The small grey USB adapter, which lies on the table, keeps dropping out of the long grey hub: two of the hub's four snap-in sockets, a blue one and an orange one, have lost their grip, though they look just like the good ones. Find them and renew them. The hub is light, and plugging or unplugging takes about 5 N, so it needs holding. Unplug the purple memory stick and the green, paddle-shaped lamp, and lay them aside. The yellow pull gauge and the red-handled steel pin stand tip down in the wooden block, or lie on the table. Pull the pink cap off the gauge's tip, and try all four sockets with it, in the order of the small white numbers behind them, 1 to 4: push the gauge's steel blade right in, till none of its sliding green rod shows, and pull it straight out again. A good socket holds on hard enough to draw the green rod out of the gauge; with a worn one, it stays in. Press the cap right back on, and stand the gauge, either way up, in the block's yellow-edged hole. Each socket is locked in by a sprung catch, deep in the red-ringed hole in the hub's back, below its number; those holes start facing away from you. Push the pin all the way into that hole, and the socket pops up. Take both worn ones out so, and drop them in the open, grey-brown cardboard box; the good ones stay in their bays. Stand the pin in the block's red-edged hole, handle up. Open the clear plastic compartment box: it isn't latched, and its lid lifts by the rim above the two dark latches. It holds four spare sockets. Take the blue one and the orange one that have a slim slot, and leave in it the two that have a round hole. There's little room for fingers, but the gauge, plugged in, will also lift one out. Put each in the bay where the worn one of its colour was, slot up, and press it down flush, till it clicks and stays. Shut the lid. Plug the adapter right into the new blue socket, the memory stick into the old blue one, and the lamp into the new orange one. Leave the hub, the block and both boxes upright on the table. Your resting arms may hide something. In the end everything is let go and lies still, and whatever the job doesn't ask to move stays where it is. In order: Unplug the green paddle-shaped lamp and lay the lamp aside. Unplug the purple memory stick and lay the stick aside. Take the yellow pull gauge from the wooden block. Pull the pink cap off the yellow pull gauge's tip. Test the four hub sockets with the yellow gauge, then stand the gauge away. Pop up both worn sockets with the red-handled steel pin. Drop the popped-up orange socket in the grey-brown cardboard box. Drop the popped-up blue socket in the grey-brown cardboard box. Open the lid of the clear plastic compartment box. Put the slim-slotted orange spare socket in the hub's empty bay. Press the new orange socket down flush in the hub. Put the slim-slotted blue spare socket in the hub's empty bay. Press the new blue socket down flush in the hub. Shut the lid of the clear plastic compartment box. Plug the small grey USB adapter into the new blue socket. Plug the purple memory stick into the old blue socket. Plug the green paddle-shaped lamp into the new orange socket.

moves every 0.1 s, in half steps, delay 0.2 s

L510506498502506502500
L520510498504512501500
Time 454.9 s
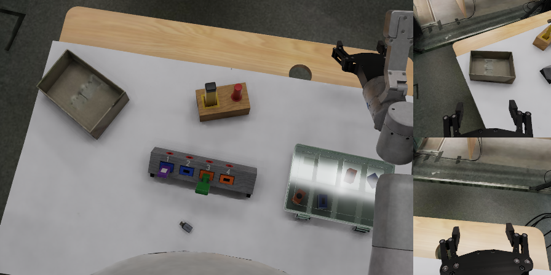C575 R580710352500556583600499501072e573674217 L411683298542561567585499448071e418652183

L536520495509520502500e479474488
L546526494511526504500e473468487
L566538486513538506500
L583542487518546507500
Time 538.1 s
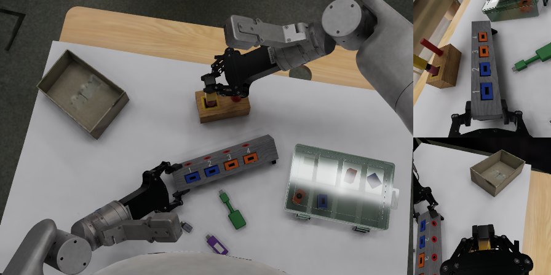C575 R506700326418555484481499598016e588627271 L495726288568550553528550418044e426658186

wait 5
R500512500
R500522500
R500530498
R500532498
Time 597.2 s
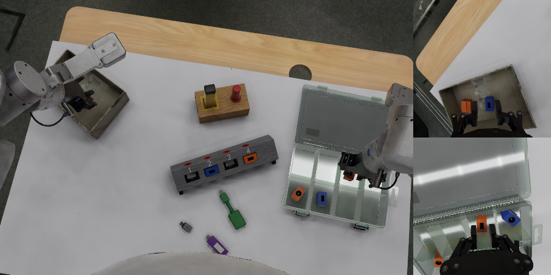C575 R579729292501600500593499464020e622634230 L447714331514591539556526421027e410662232

R498512500
R498508498
R498504500
hold
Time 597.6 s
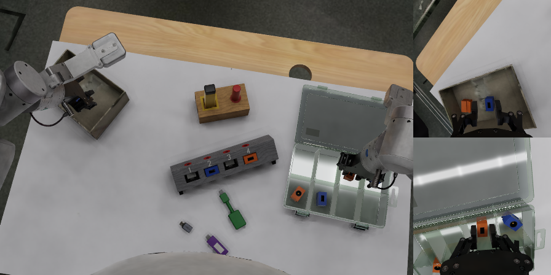C575 R579731292501600500593499464020e621634231 L447714331514591539556526421027e410662232

R498502500500500502481
R498502500500500502481
R502502500500500500486
R502500502500500498486
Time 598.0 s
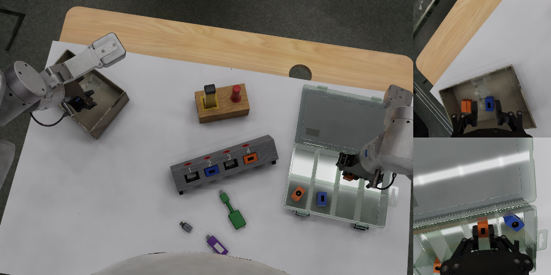C575 R578731292500600500593500464015e621635231 L447714331514591539556526421027e410662232

R502500502500500498486
hold
hold
hold
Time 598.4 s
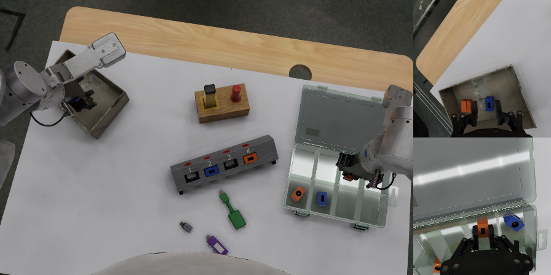C575 R578731292500600500593500464015e621635231 L447714331514591539556526421027e410662231

hold
R500490500 L508500488504502497500
R500480500 L514502479509506494500
R498468502 L531504458512512488500
R500460502 L541506446516516485500
R500458502 L553508425521522480500
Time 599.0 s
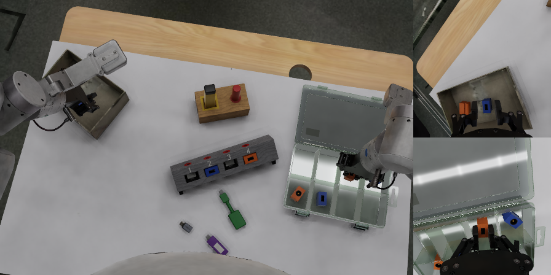C575 R578729292501600499593499464015e621634231 L449714329518588543554528421027e411663226

R503460504 L562510409522526476500
R501464504 L570516393524530473536
R498466502502502502490 L573516391524532473536
R490478502505504503490 L575522390522530474525
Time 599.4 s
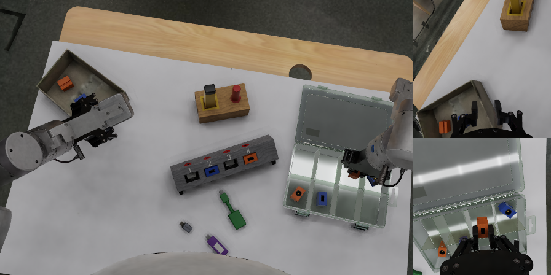C575 R578722292501600499593499464015e623631230 L462714315540575553544535417032e414661205

R486488501507506505490 L579524398523530471507
R467496498510512508490e507492493 L575528411520526474500
R454500494512518510490e504498491 L568526426518522478500
R430498495517526513490 L559520444515518483500
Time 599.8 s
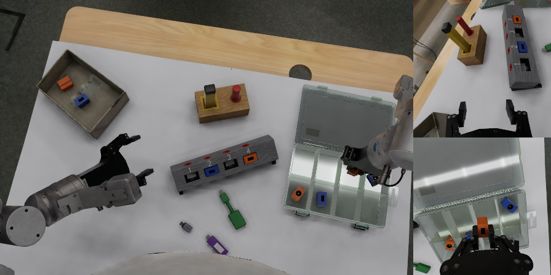C575 R576718292498600503591503459015e624630228 L478716295565554553533544416062e416654188

R411500492519532517490 L551518456512514486500
R386500489519538523490 L536510473508510490500
R368500488519544525490 L525506481507506493500
R361500487519544525490e454580494 L513502492
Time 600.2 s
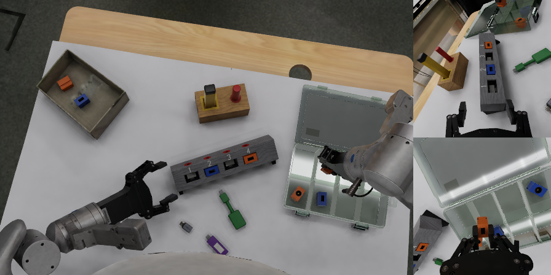C575 R562718293491598518579518441015e623633226 L490719285577540550528549418062e418654187

R361502485515544526490e440592493 L505502495
R374506481511540524490
R390506486512534522490
R411504490511526516490
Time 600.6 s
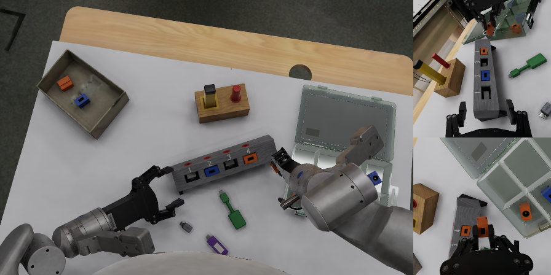C575 R538718293486592536551538423015e615646226 L492720283579536550528550418062e419655187

R427506491506520513490
R451502497506514509490
R465502498503508508490
R481500497
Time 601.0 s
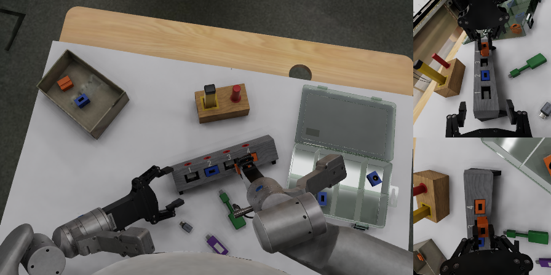C575 R523718292484588545532548418015e605657226 L492720283579537550528551418062e419655187

R492500499
hold
hold
hold
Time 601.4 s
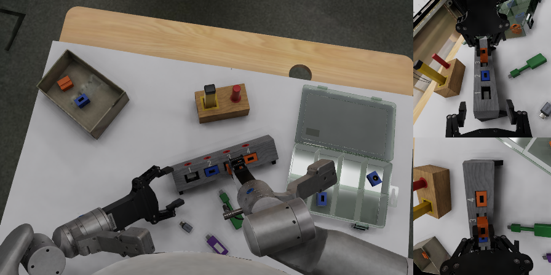C575 R520719292484587546529549418015e602659226 L492720283579536550528551418062e419655187

hold
L501510506
L504518511
L505522517
L506522519
L503522518
L503518516
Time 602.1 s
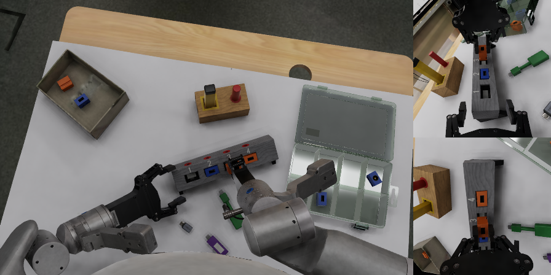C575 R520718292483587547529549418015e602659226 L493723285579537549528551418062e420657189

L502512510500500500489
L501506506500500500489
L501504504498500500492
hold
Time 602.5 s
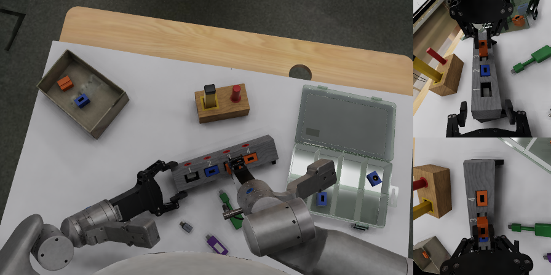C575 R519718292483587547529549418015e602659226 L493726288579537549528551418056e421660192

L500500502500500500460
L500500502500500500460
L498504500500500500460
L498502500500500500460
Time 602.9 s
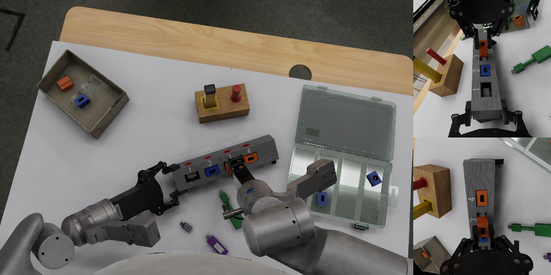C575 R519718292483587547529549418015e602659226 L494726288579537549527550418044e421660192

L498502500500498500460
hold
hold
hold
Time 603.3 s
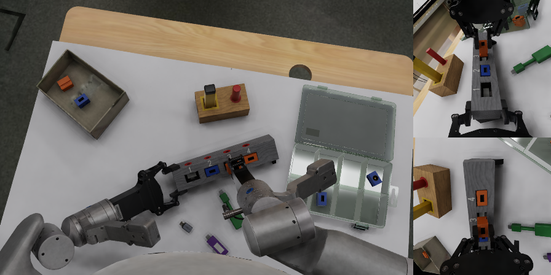C575 R519718292483587547529549418015e602659226 L494726288579536549528551418044e421660192

hold
R500502500502502500490
R498506502
R498510502
R500512502
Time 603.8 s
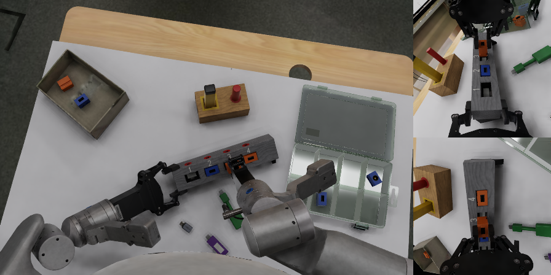C575 R519718293483587547528550418015e602659226 L494726288579536550528551418044e421660192

R500510502
R500508502
R501508504
R501508504
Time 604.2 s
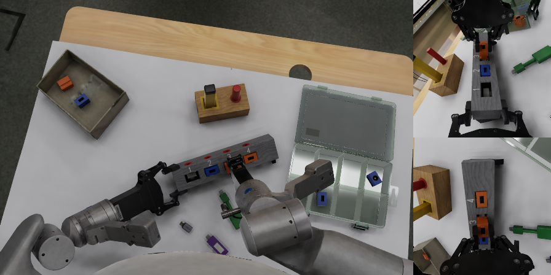C575 R519720293484586548528550418015e601660226 L494726288579536550528551418044e421660192

R501508504
R500506502
R500506502
R499508504
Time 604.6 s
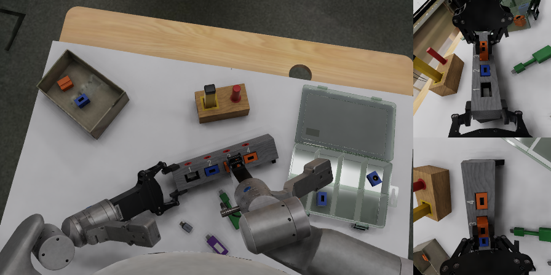C575 R519721294484586548528550418015e601660226 L494726288579536550528551418044e421660192

R500506502
hold
hold
hold
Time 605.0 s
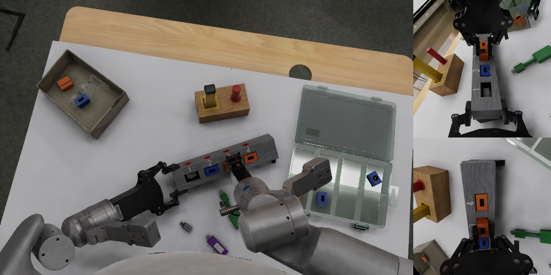C575 R519722294484586548528550418015e600660226 L494726288579536550528551418044e421660192

R500504502
R500506502
R500504502500502498514
R500502502500502498507
R500500502500500500505
hold
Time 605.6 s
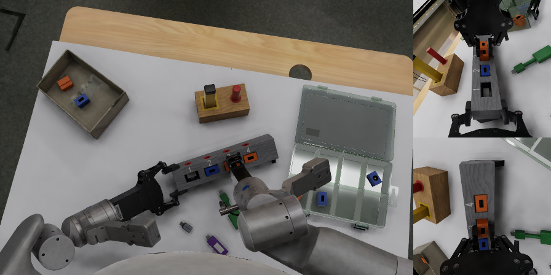C575 R519723295484587547528550418019e600661226 L494726288579536550528551418044e421660192

hold
hold
R503494495
R504486491
R503488493500500498479
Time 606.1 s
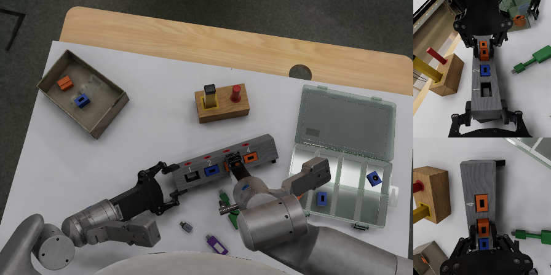C575 R518723295484587547528550418022e600661226 L494726288579536550528551418044e421660192

R502496500502500498479
R500500502502500500488
hold
hold
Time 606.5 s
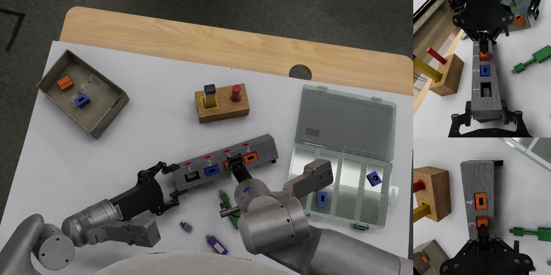C575 R519721294485587548528550418000e601660226 L494726288579536550528551418044e421660192

hold
R500506502
R499512506
R499514506
R497510507
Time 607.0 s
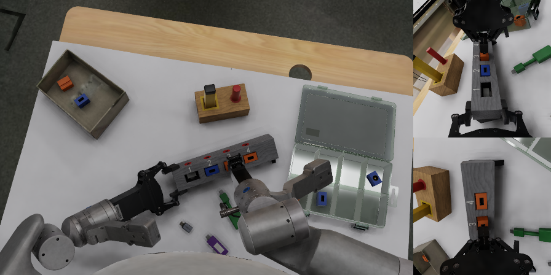C575 R519722294484586548528550418000e601660226 L494726288579536550528551418044e421660192

R497508505
R497508505
R497508505
R497508505
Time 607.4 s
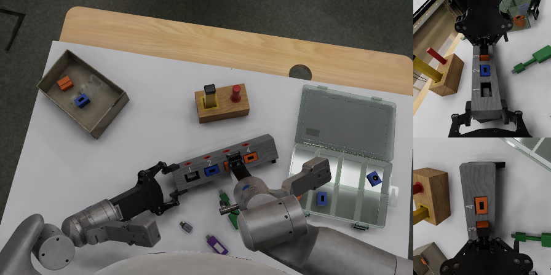C575 R519724295485586548528550418000e600661226 L494726288579536550528551418044e421660192

R497508505
R496510503
R498510502
R499508504
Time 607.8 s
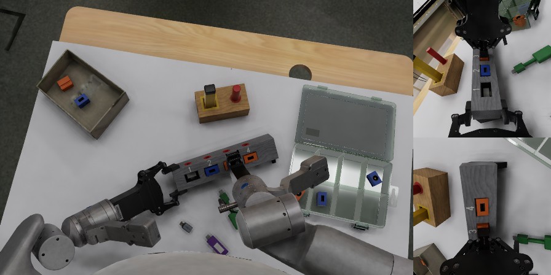C575 R518725296484586548528551418000e599661226 L494726288579536550528551418044e421660192

R498506502
R498504500
hold
hold
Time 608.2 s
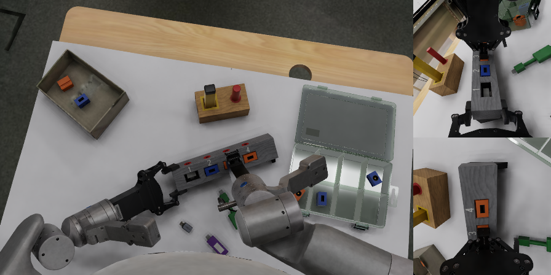C575 R518726297484586548528551418000e599661226 L494726288579536550528551418044e421660192

R501494496
R502486489
R506478487
R508474486
R506478489
R504480491
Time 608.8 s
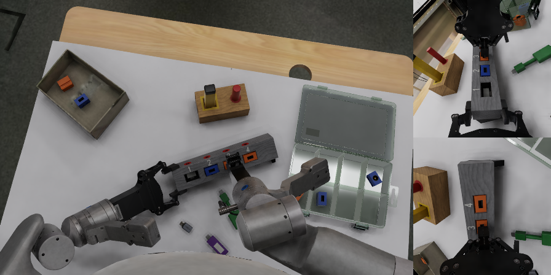C575 R519723294484586548527550418000e600661226 L493726288579536550528551418044e421660192

R503490495
R502496500
hold
hold
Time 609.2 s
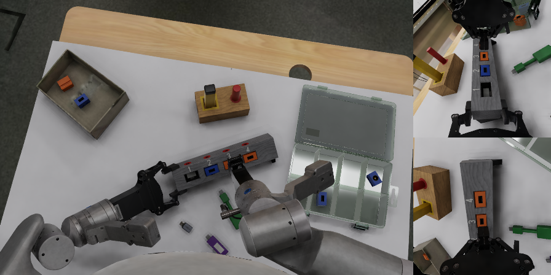C575 R519720293484586548528550418000e601660226 L493726288579536550528551418044e421660192

R510500500497494496500
R516500497497488494500
R530500496494480491500
R539502491492472489500
R551498492491466485500
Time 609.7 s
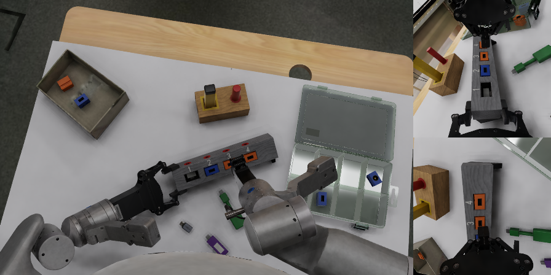C575 R521720292483588545534548419000e604657227 L493726288579536550528551418044e421660192

R557498491491464483500
R546496496494472487500
R534498496494482491500
R531498494494480491500
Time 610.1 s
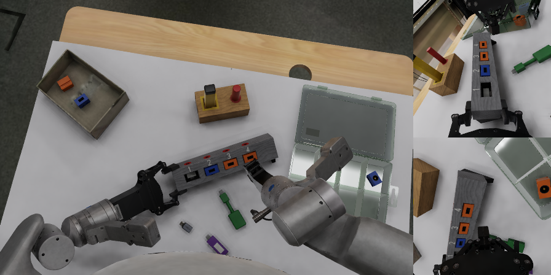C575 R529720289482592534557538427000e611650227 L493726288579536550528551418044e421660192

R539498491492474489500
R547498491492470487520
R551498492491468485520
R561500489489462484518
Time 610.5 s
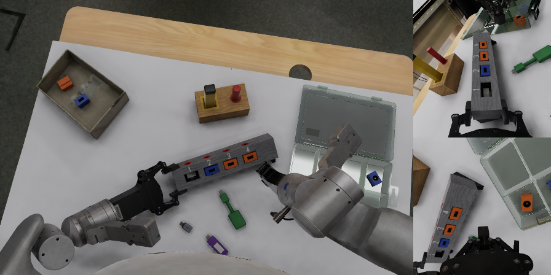C575 R536720287483595526571530437002e616645228 L493726288579536550528551418044e421660192

R565500488487460482505
R569502487487460482500
R565502488489460484500
R559506491491466485500
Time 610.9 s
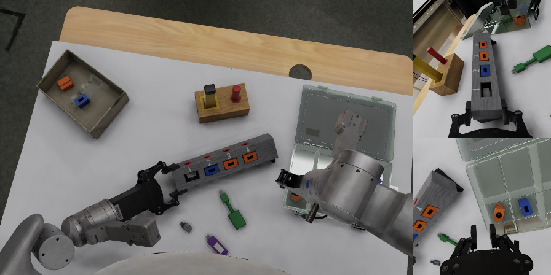C575 R547721283488598513589516458020e620638229 L493726288579536550528551418044e421660192

R550508493492472487500
R543508492492476489500
R539508493494478489500
R531508494496482491500
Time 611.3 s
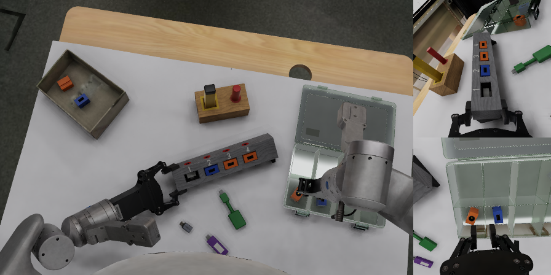C575 R558722280495600504598505481020e622634230 L493726288579536550528551418044e421660192

R522506496497488494500e504482511
R512504498498494498500e504482509
R507498505
hold
